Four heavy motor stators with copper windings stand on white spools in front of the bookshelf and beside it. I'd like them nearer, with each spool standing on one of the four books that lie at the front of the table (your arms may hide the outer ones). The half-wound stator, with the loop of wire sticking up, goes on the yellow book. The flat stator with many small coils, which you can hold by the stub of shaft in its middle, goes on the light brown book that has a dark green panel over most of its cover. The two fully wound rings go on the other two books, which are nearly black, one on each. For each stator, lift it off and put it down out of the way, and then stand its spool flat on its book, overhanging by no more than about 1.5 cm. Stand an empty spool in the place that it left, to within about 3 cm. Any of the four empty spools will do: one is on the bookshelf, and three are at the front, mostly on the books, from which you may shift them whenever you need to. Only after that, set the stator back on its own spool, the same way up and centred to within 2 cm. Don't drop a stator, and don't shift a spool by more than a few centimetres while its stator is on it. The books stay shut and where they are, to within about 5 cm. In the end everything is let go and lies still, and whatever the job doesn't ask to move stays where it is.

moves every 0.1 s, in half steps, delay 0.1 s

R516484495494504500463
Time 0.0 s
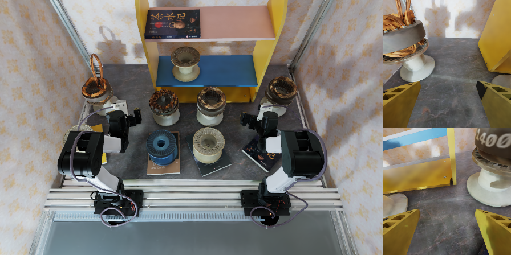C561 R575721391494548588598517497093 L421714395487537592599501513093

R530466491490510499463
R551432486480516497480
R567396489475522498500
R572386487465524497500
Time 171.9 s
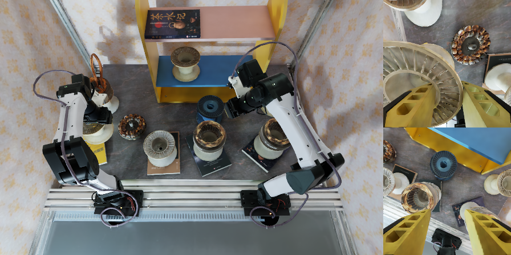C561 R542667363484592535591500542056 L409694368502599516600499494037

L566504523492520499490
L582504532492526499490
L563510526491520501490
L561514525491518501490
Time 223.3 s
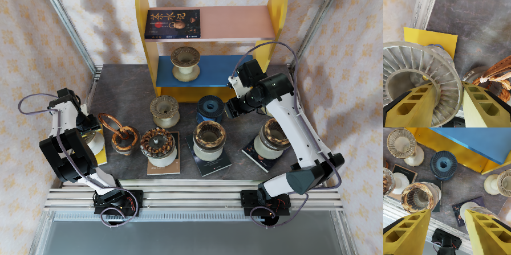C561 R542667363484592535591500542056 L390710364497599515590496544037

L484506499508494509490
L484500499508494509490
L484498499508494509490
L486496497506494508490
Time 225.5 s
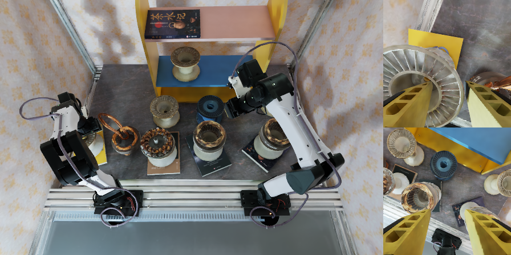C561 R542667363484592535591500542056 L387713364492598518589499546052

L505480497
L506454494
L510422491504500501500
L511396485508500503500
L524402481511504504500
L534418482511506506500
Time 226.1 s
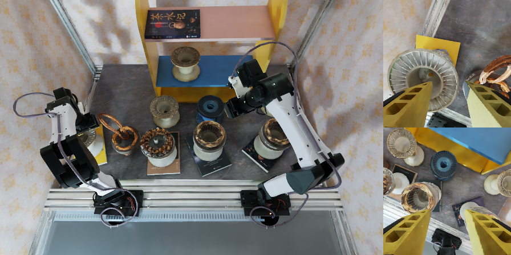C561 R542667363484592535591500542056 L387701364489596524589499546052

L559448493506516502500
L580464508501526503500
L575476515498526499500
L576476518501526503500
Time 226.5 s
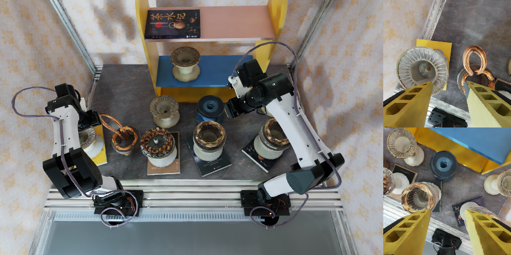C561 R542667363484592535591500542056 L397696364490596528593499537052

L576474519505526504500
L588470526506530506500
L566474518507522504500
L561474521509520505540
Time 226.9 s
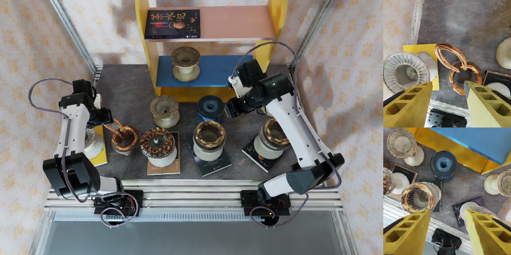C561 R542667363484592535591500542056 L409695368493595530598501522052

L566472524513520505540
L582470532519526506522
L566472531518522504500
L562472534521518505500
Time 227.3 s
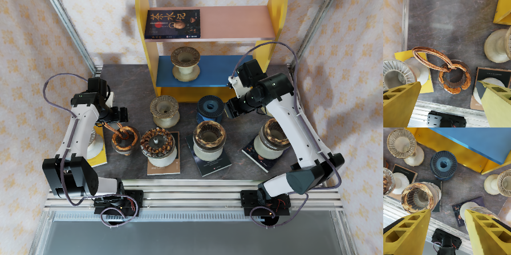C561 R542667363484592535591500542056 L420693370495594534600502510092

L566476537521518505500
L585474542526524505500
L566478535522518503500
L564480535525516502500
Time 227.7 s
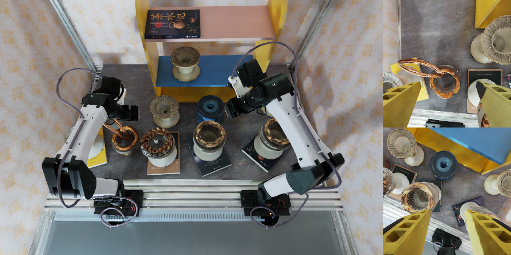C561 R542667363484592535591500542056 L430691374497591542600504499092

L568484536527516503500
L586486538529520501500
L562486529523514500500
L564488528526514498500
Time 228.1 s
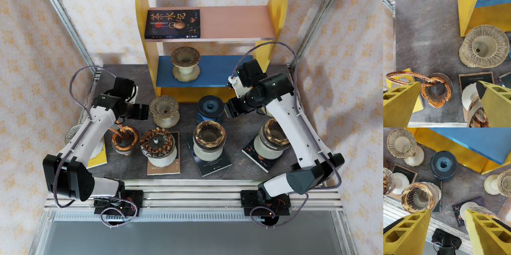C561 R542667363484592535591500542056 L441690378501586551599505489092

L571492528528514497500
L590496526533518496500
L597488533538518494500
L595482543541516491500
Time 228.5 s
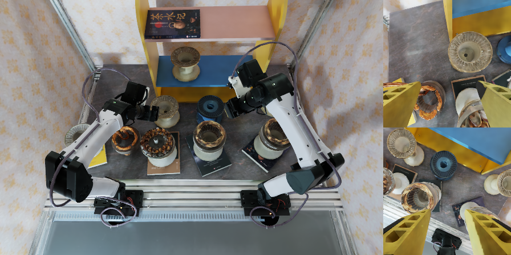C561 R542667363484592535591500542056 L452692380506581559598507481092

L595478549544514490500
L595480557542510487500
L594486566542508487500
L593494569540506488500
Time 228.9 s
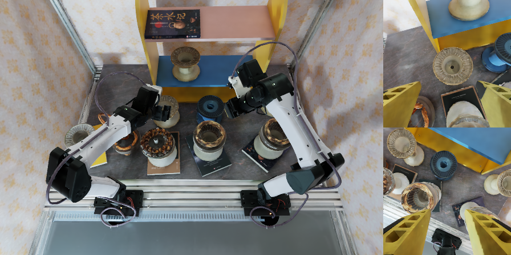C561 R542667363484592535591500542056 L465691386514568572597506475092

L570494555531504489500
L566488560534502488500
L565484569536500487500
L575490576539502486500
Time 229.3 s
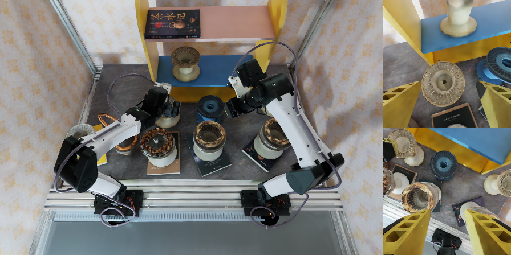C561 R542667363484592535591500542056 L473691394518557580597505475092

L564492560529502489500
L558482566532500488500
L553470573536498487500
L557468581538498488500
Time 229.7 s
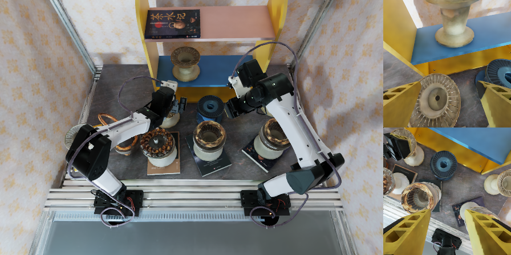C561 R542667363484592535591500542056 L479695402518549585597504477092

L555462576536500487500
L545454555531502489500
L536450548529500491500
L531454546526500492500
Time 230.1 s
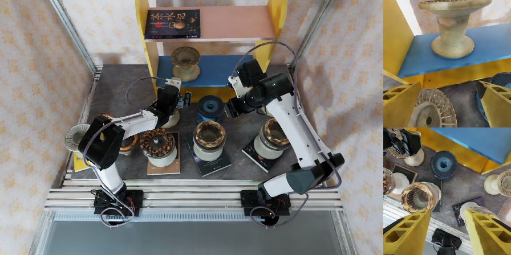C561 R542667363484592535591500542056 L484695410519540590598502479092

L530466548523500495500
L528476543520500496500
L526476536518500498500
L523474533518500498500
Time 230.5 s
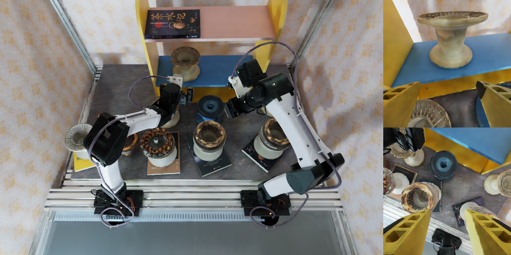C561 R542667363484592535591500542056 L486694414519535592598500479092

L522472535518500498500
L522474535518500498500
L519478532516500497500
L514480526513500498500
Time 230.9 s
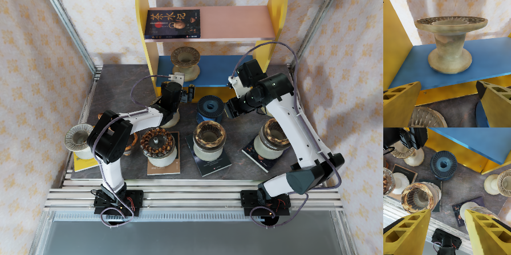C561 R542667363484592535591500542056 L488693417519531593598500480092

L514480522513500500500
L512480521513500500500
L513482519511500499500
L513482519510502501500
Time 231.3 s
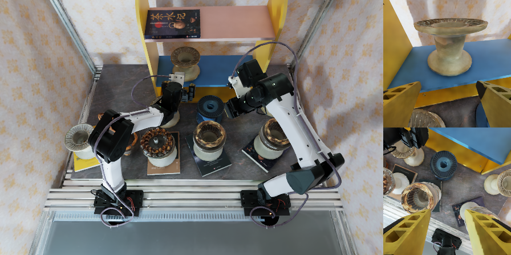C561 R542667363484592535591500542056 L488692418519530594598499480092

L510486514508502501500
L506488508506502500500
L503494503
hold
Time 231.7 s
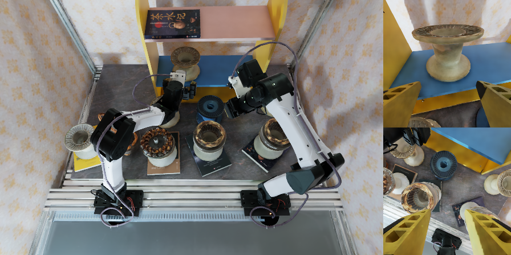C561 R542667363484592535591500542056 L489690419520526595598500480092

hold
hold
hold
L502500520
L504496539
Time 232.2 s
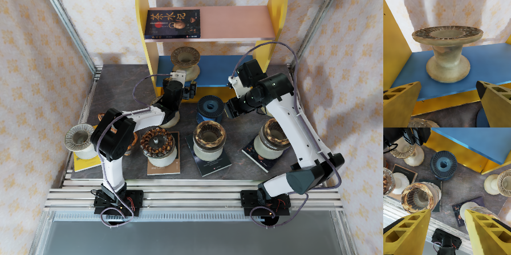C561 R542667363484592535591500542056 L490690420520525595598500480092

L506496557
L511506561
L515518560492504506500
L521528558489506507500
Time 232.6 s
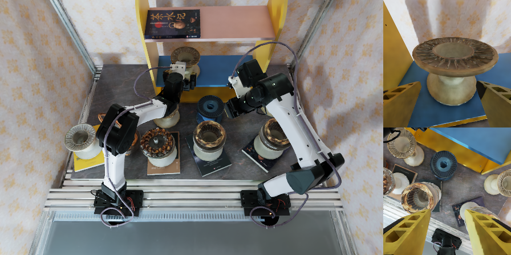C561 R542667363484592535591500542056 L490685432517520597599499483092

L516532533487508506500
L516532529487508506500
L514530526487508506500
L518524529490508505500
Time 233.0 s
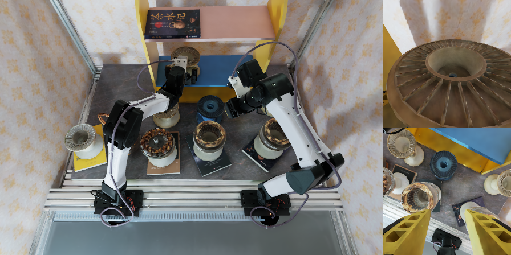C561 R542667363484592535591500542056 L491686440516521596599499484092

L512528515488508504500
L508528503488508504500
L506526496488508504500
L508524494490506505500
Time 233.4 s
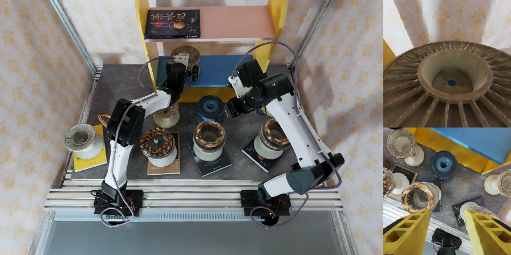C561 R542667363484592535591500542056 L492687442517522596599500483092

L508524494490506503460
L508522494490506503460
L506522496490506503460
L504522495492504504460
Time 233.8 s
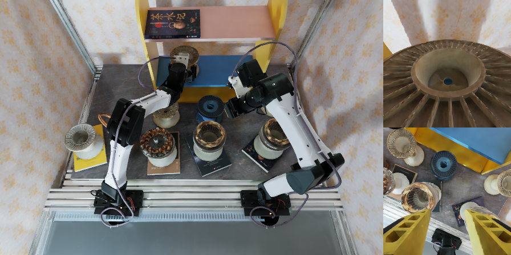C561 R542667363484592535591500542056 L492687442518523596598500482073

L504522495492504504460
L504520495492502504460
L504508495492502504490
L504496495493502502490
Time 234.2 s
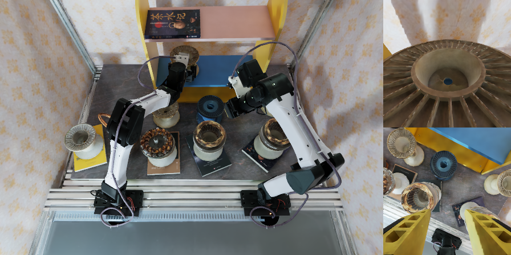C561 R542667363484592535591500542056 L492687442518523595598500481073

L504484495495502503490
L503472492
L503474492
L501476492
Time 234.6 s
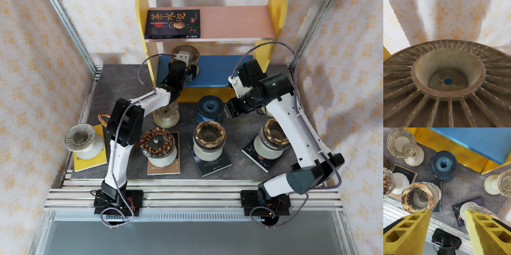C561 R542667363484592535591500542056 L493686442518526595598501481073

L501478492
L501478492
L501478492
L501478492
L501478492
L500478494
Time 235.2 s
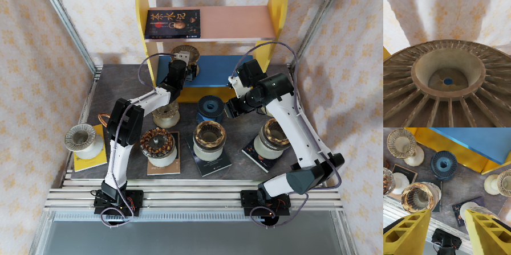C561 R542667363484592535591500542056 L493686442518527595598501481073

L500480494
L499480496
L501482498
L500484500
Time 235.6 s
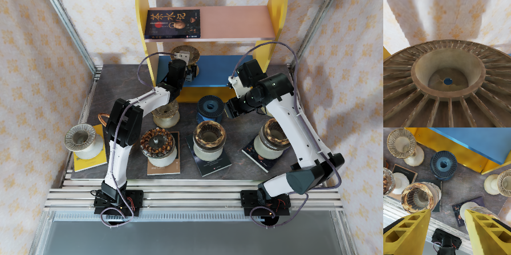C561 R542667363484592535591500542056 L493686442519529594598501480073

L497484501505498497490
L497484503
L497484503
L499484502
L499484502
L499484502
L499486502
L499486502
L499486502
L499486502
L499486502
L499486502
L499486502
L499488502
L499488502
L499490502
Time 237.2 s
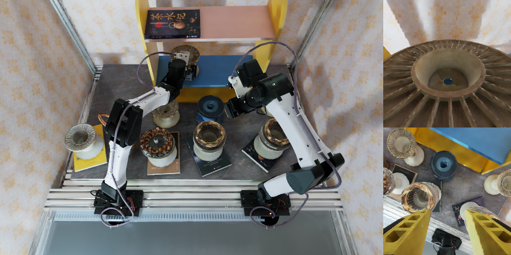C561 R542667363484592535591500542056 L493685441519528594598501480073

L499492502
L499492502
L501494503
L499494502
L499496502
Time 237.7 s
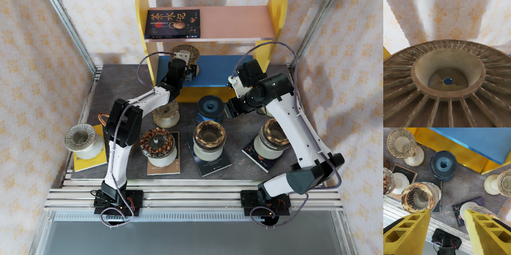C561 R542667363484592535591500542056 L493685442519527594598501480073

hold
hold
hold
hold
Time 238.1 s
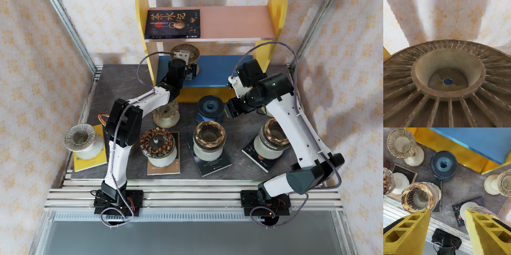C561 R542667363484592535591500542056 L493684442519527594598501480073

L496500480
L493498459
L485498434500496500490
L482500418
L488506422498496499490
L484512423498494499490
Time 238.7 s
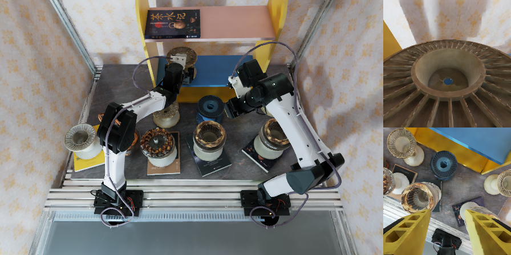C561 R542667363484592535591500542056 L489681430518526595598501481073

L475518424496490499490
L467526417494488500490
L474524439494490498490
L470522439496490499490
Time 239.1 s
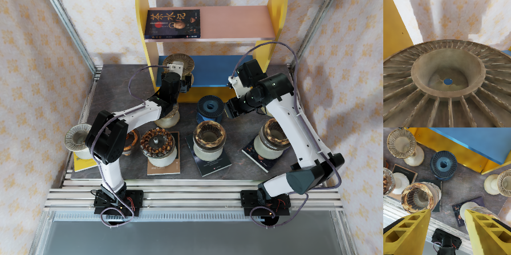C561 R542667363484592535591500542056 L485679418515525596599502484073

L462526437496486499490
L452534423494484500490
L465530442494486500490
L459530446494484500490
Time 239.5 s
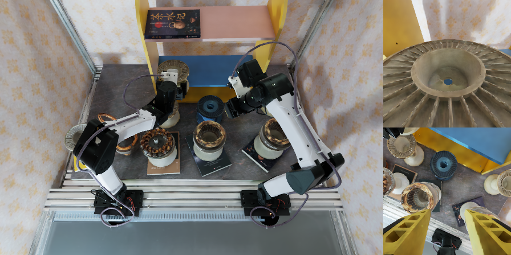C561 R542667363484592535591500542056 L479679408510524597599501490073

L448536447494480500490
L436548434491478501490
L450544449491482501490
L442542459491478501490
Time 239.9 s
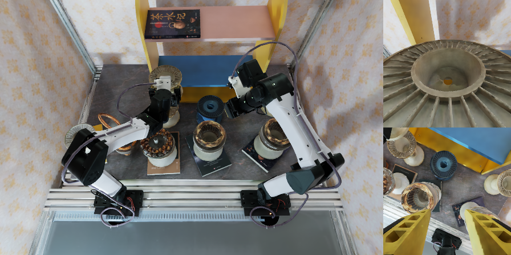C561 R542667363484592535591500542056 L471678400502523597600500498073

L432548464489474502490
L426558462486472504490
L414564473485466506490
L406568485485460508490
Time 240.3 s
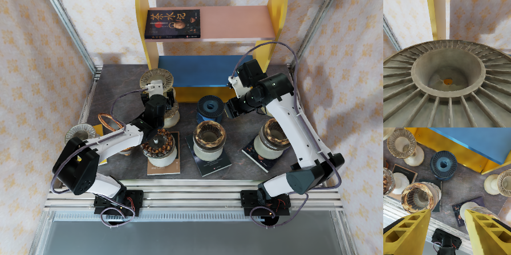C561 R542667363484592535591500542056 L463677395493521598600496508073

L406574491482460509490
L398578501480456508490
L396578507480456508490
L406580508480460508490
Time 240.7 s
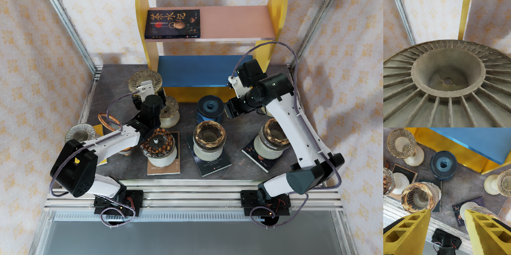C561 R542667363484592535591500542056 L450679396475520595596494527073

L408588515478458509490
L413596521475458511490
L416592524476460509490
L416580531480460508490
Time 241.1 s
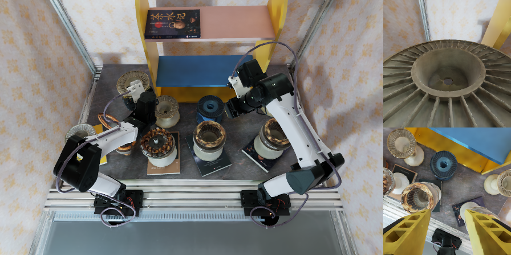C561 R542667363484592535591500542056 L437685400457523587589496545073

L415570532484460505490
L416570535484460505490
L414574534484460505490
L415576532484460505490
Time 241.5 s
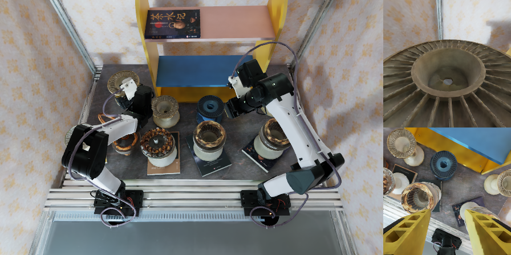C561 R542667363484592535591500542056 L425688406442524578580495560073

L413580532482460504490
L435574518482470504490
L432578515480470504490
L428586512480468504490
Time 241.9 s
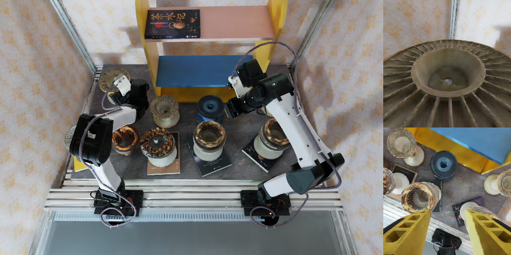C561 R542667363484592535591500542056 L415692411432524569570493571073

L413594519478464503490
L428590507475470504490
L428594501475470504490
L429596499475470504490
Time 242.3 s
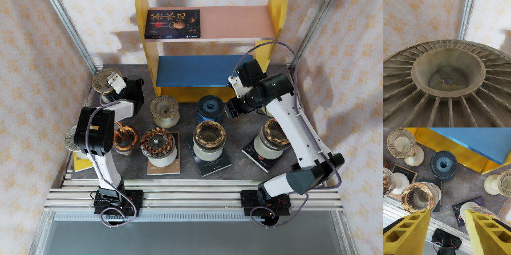C561 R542667363484592535591500542056 L405696416424525560560492580073

L418604506475468504490
L430600495473472504490
L432604489473472504490
L439602488476474502490
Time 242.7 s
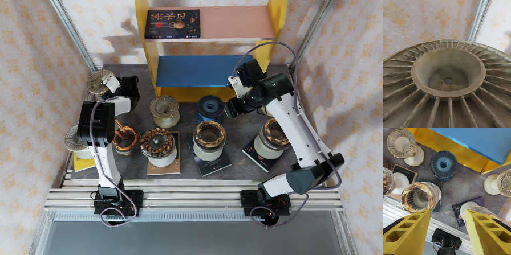C561 R542667363484592535591500542056 L395702419417525550550492586073

L438602490476474502490
L450596481473480504490
L462594476473482504490
L472592478473486504490
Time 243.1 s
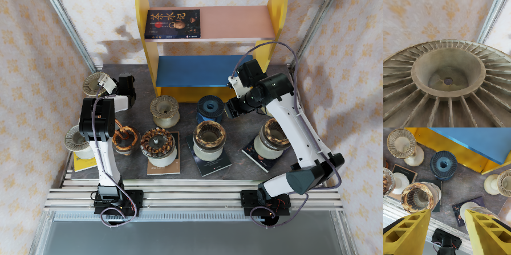C561 R542667363484592535591500542056 L389707420414526544543492590073

L473596480476486502490
L474592478476486502490
L476586477478488503490
L481580476480488504490
